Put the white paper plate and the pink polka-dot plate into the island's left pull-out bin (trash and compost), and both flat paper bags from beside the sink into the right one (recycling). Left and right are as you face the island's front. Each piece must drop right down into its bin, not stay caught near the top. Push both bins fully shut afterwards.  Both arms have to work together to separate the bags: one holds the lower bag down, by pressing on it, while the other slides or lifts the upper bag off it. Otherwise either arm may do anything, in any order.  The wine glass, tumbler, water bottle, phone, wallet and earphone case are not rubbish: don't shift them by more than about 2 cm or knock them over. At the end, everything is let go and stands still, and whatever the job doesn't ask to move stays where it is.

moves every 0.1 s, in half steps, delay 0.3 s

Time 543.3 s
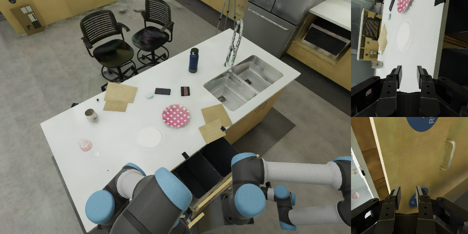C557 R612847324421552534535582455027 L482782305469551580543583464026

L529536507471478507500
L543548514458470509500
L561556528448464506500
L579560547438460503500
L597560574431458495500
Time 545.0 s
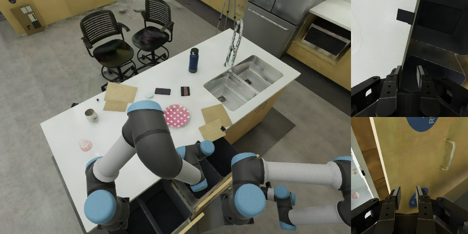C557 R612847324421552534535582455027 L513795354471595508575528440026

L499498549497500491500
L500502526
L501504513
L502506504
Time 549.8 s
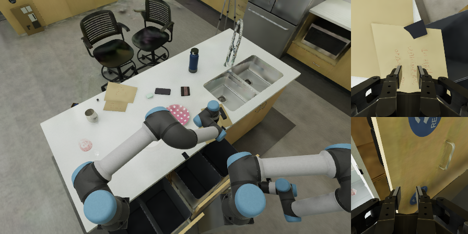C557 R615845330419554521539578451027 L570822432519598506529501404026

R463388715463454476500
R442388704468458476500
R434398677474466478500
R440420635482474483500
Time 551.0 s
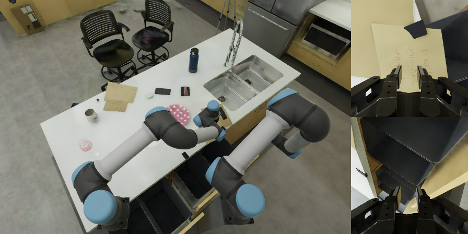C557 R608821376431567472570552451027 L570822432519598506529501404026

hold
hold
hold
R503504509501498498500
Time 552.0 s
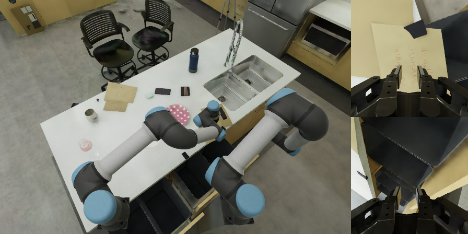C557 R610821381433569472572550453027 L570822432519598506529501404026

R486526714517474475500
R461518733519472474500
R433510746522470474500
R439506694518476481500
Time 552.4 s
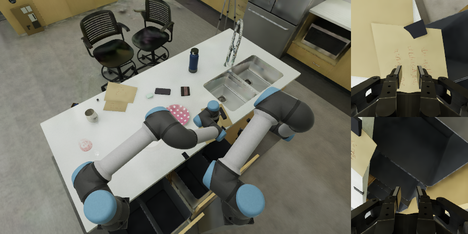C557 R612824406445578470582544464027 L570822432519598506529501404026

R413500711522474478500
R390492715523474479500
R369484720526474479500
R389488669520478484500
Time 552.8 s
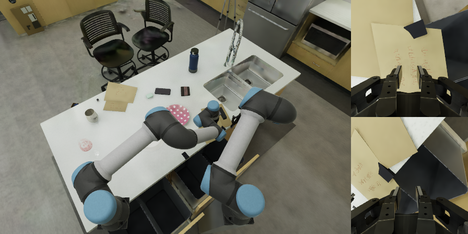C557 R607825434457586471590537478027 L570822432519598506529501404026

R385484652519480486500
R394486624515484488500
R411490595511486491500
R435496562507490493500
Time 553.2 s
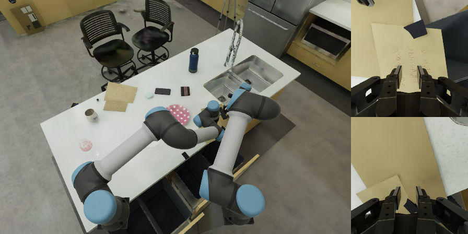C557 R595823459467592477594531491027 L570822432519598506529501404026

R458502535504494498500
R476508515
R488510504
R494512498
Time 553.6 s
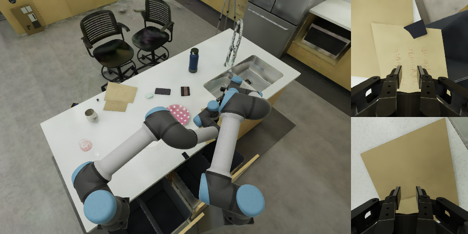C557 R584820472472594480596528498027 L570822432519598506529501404026

R495512497
R496510495
R496508495
R498506496
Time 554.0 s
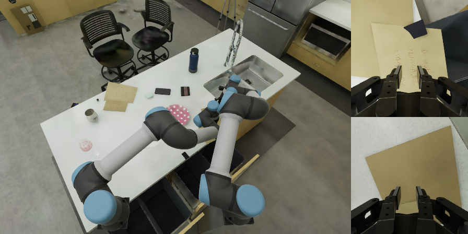C557 R582820474473594481596528499027 L570822432519598506529501404026

hold
hold
hold
hold
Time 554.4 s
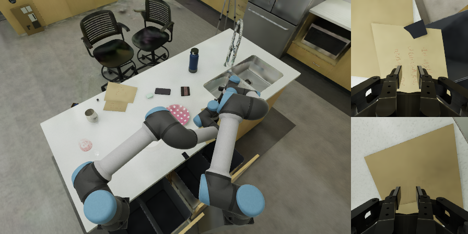C557 R582821473472594480596528499027 L570821432519598506529501404026

hold
R500510500501500498514 L500510500
R499520502501500498514 L500520500
R499532502501500498514 L500532500
R497542501500500500513 L498542499
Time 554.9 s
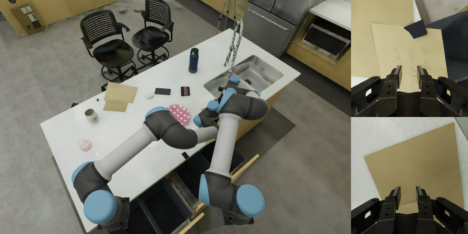C557 R582821473472594480596528499027 L570821432519598506529501404026

R499546502 L498548499
R498548503 L498552499
R498548503 L498554499
R498542503 L498550499
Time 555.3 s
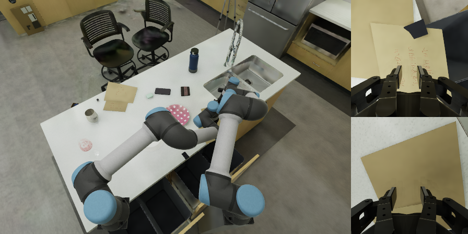C557 R582825473473594480596528499040 L570823433519598506529501404026

R498534503 L498544499
R498528503 L498538499
R499524504 L497534498
R499524502 L497530498
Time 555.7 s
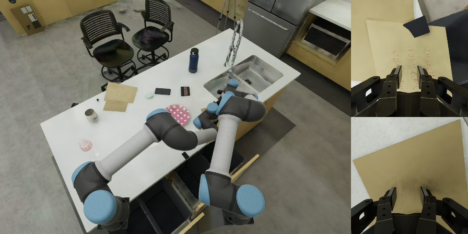C557 R581830473472594480596528499040 L570828433519598506529501404026

R498526499 L497530498
R498528496 L498530499
R498520499 L498526499
R500514500 L498522499
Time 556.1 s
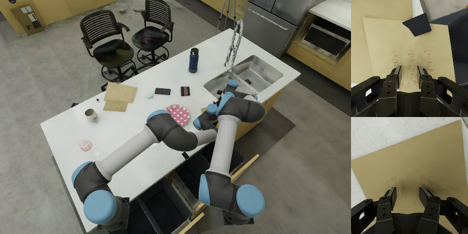C557 R581832474473594481596528499040 L570831433519598506529501404026

R500508500 L489518491
R500506500 L481514482499502502500
R500506500 L472512474499504502500
R500506500 L464510467
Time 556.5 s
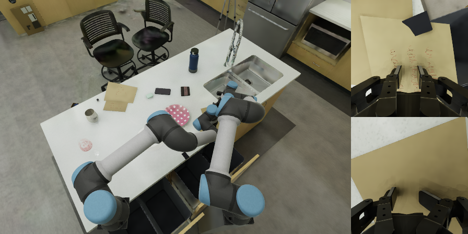C557 R581835473472594480596528499040 L570833433519598506529501404026

R500506500 L459510464499506502500
R500504500 L456510461
R500504500 L458508462
R500504500 L456508461497506501500
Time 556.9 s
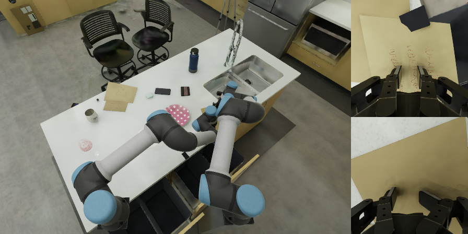C557 R581835473472594480596528499040 L568833431519598506528501404026

R500504500 L456508461
R500504500 L456508461499506502500
R500504500 L454508460
R500504500 L453508462499504502500
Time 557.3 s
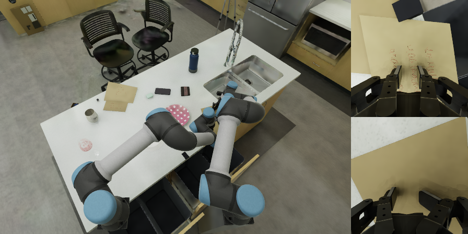C557 R581835473472594481596528499040 L564833427520598506526501404026

R498504499 L453508462498504503500
R499504497 L455508463498504503500
R499504497 L455508463498506503500
R499504497 L455508463499506502500
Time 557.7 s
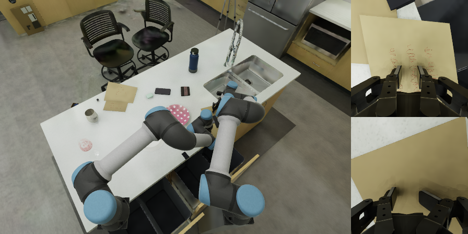C557 R581835473472594481596528499040 L560833423520598506524501403026

R499504497 L456508461499506502500
R499504497 L454508460
R499504497 L454508460
R499504497 L454508460499504502500
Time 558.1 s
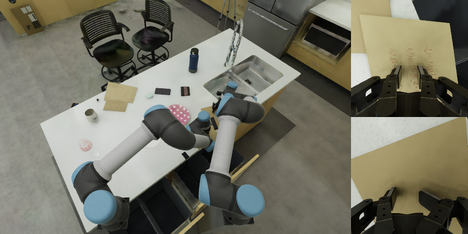C557 R581835473472594481596528499040 L555833419520598505522501403026

R499504497 L456508461
R501504498 L456508461499506502500
R499504497 L456506461498506503500
R499504497 L454506460498506503500
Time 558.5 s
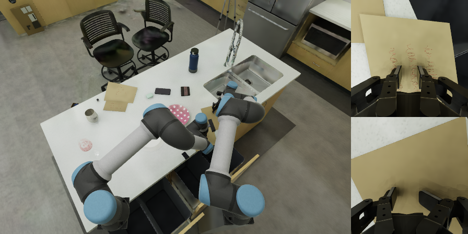C557 R581835473472594481596528499040 L551833415520598505521501402026

R499504497 L454506460498506503500
R501504498 L454506460499506502500
R501504498 L454506460
R499504497 L456506461
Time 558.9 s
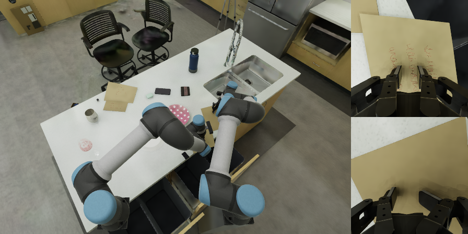C557 R581835473472594481596528499040 L547833411520598504519501402026

R499504497 L456506461499504502500
R499504497 L456506461499506502500
R501504498 L456506461499506502500
R501504498 L456506461499506502500
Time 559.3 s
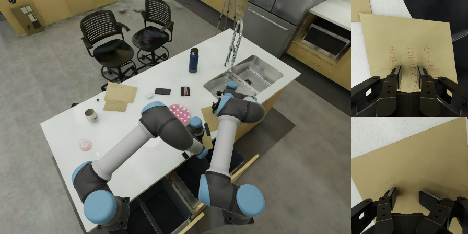C557 R581835473472594481596528499040 L542833407520598504517501401026

R499504497 L456506461499506502500
R499504497 L454506460
R499504497 L456506461
R501504498 L465506470
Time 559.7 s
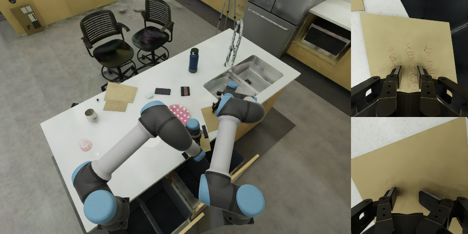C557 R581835473472594481596528499040 L538834403520598504515501401026

R501504498 L474506478
R501494498 L481506485
R499484497 L487504491
R510486492 L488492492
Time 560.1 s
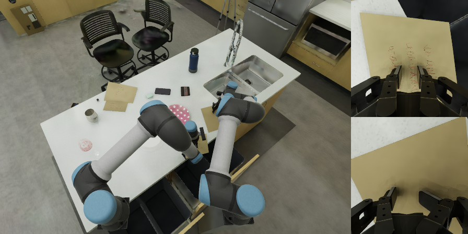C557 R581835473472594481596528499040 L534834399520598504513501401026

R519486489 L489480495
R530488487 L488468497
R539490485 L488460500
R546490485 L490454501
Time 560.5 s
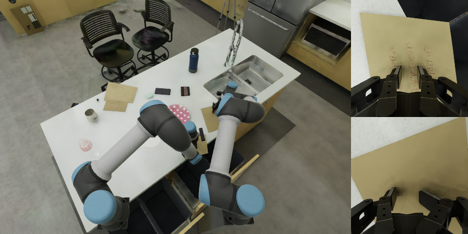C557 R581835473472594480596528499040 L533834398520598503513501401026

R549490484 L489450502
R550490483 L491448503
R543492485 L491454503
R543492485 L485458505
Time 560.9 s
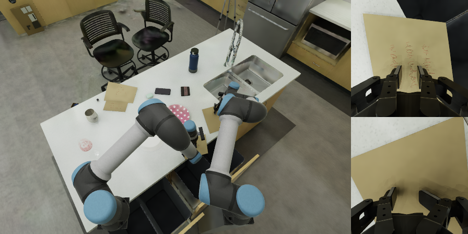C557 R584834471472594480596528499040 L532830398520598503513501401026

R545492486 L480460508
R546490485 L473460511
R549490484 L470460513
R549490484 L467460514
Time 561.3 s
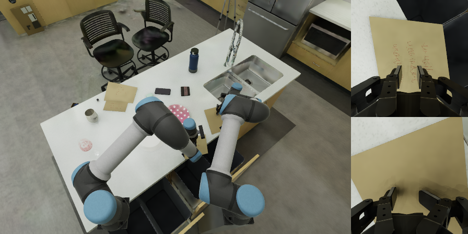C557 R589834468472594480596528499040 L531824398520598503513500401026

R549490484 L467460514
R549490484 L465460513
R545490486 L469464511
R534490492 L468466512
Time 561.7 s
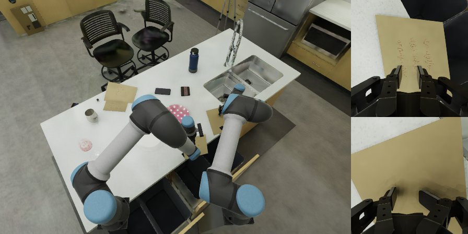C557 R594834466472594480596528499040 L528820400520598503513500401026

R527490496 L468466512
R517492499 L467466514
R512492503 L464464515
R509492504 L463464516
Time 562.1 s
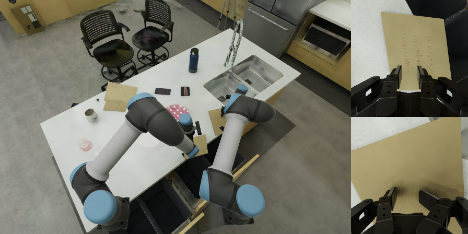C557 R598834464472594480596528499040 L524816401520598503513500401026

R505494503 L461464515
R502496504 L461464515
L465466513
L465466513
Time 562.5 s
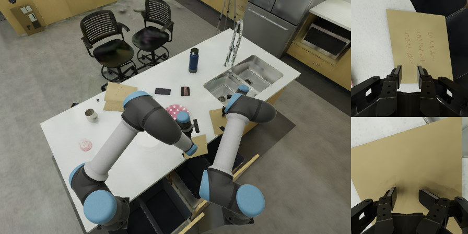C557 R600834463472594480596528499040 L521812403520598503513500401026

L465466513
L465466513
L464466515
L464464515
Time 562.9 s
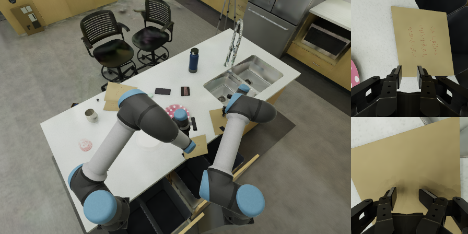C557 R600833464473594480596528499040 L517808405520598503513500401026

L461464515
R497502498 L461464515
R497502498 L465468513
R498490496 L475476510
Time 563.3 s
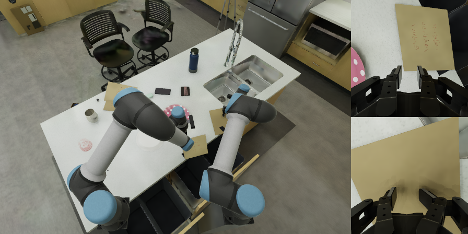C557 R601833464473594481596528499040 L513804406520598503513500401026

R499478497 L482484505
R499466497 L489490502
R501456498 L492494502
R501450498 L494496501
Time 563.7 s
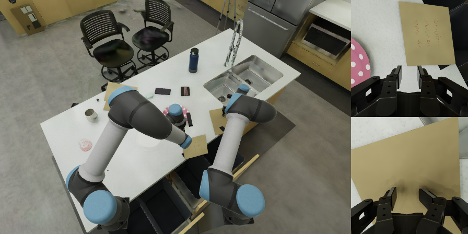C557 R600833464473594481596528499040 L509801408520598503513500401026

R503448499 L494496501
R504446498 L496496499
R504450498 L496498499
R511452495
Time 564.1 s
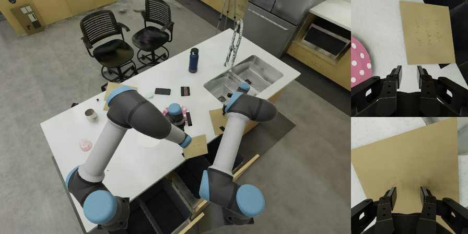C557 R600829464473594480596528499040 L509800408520598503513500401026

R517454492
R524454489
R528456487
R529456485
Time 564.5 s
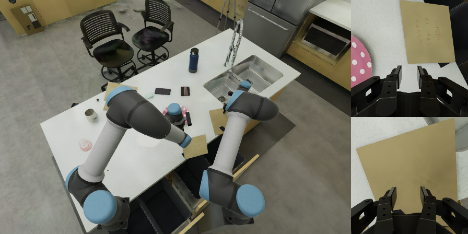C557 R600823463472594480596528499040 L508800408520598503513500401026

R530456484
R532456485
R529460485
R529462485
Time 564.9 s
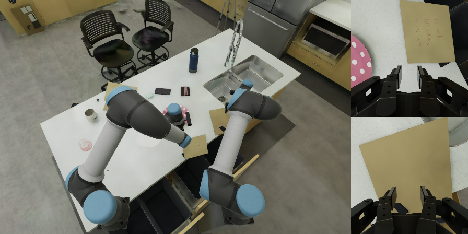C557 R603818462472594480596528499040 L508800408520598503513500401026

R529466485
R529470485
R526472486
R525474488
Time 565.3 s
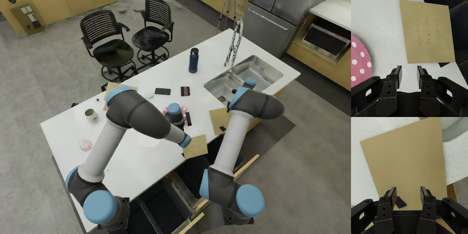C557 R605814460472594480596528499040 L508800408520598503513500401026

R524476489
R522478488
R521480490
R518482490
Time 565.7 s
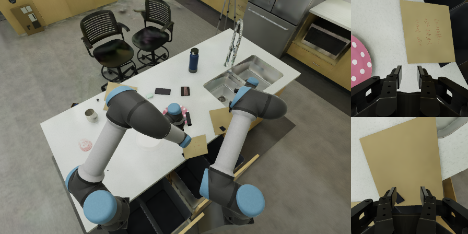C557 R608811459472594480596528499040 L508800408520598503513500401026

R517484492
R517484492
R514486493
R514486493
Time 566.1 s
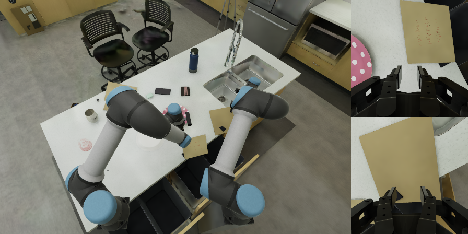C557 R610809458472594480596528499040 L508800408520598503513500401026

R513486494
R513488494
R512488496
R511490495
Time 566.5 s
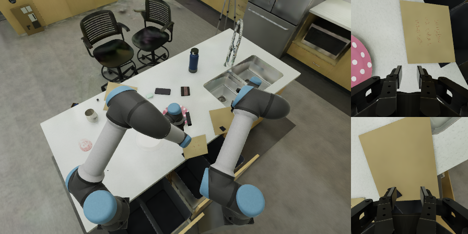C557 R611808457472594480596528499040 L508800408520598503513500401026

R511490495
R511490495
R511490495
R511490495
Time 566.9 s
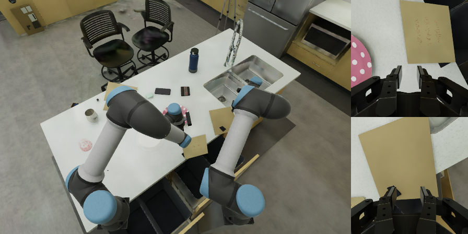C557 R612807457472594480596528499040 L508800408520598503513500401026

R511490495
R511488495
R511488495
R511490495
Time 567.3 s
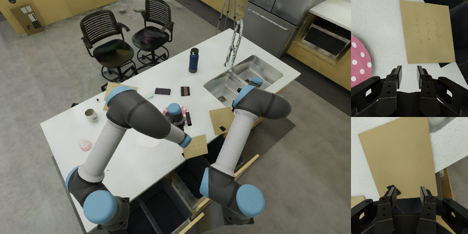C557 R613807456472594480596528499040 L508800408520598503513500401026

R509492497
R508494498
R507494497
R506494499
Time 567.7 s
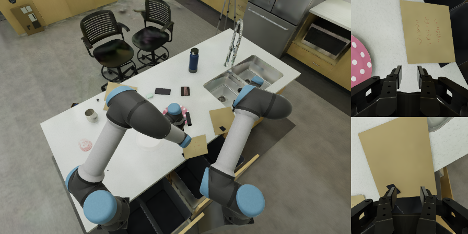C557 R613806456472594480596528499040 L508800408520598503513500401026

R504496498
hold
hold
hold
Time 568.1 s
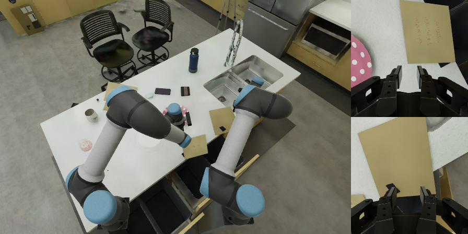C557 R614805456472594480596528499040 L508800408520598503513500401026

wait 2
R502506501499500502500
R508518496498500511500
R517536489495498523500
R525558480494498539500
R534578470492498555500
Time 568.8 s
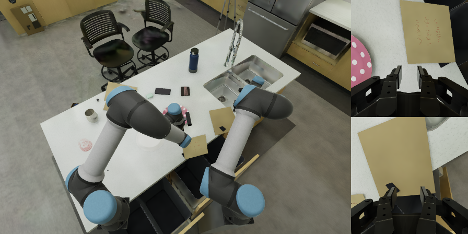C557 R614805455472594480596528499040 L508800408520598503513500401026

R543590461494500568500
R549596455498504580500
R556598451502512588500
R560592449509518592500
